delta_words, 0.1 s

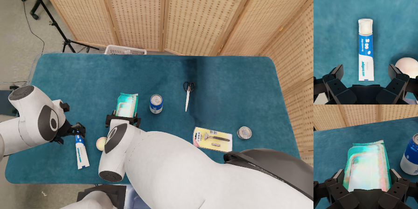R -132 751 246, -1 60 80, 99 11 -7, 83. L -362 777 133, 7 97 -25, 96 0 28, 85. Camera 863, 1 93 36, 100 -1 0

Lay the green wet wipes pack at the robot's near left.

R right 7 up 4 near 80 tipnear 1 ccw 11 close 21 L right 0 open 1
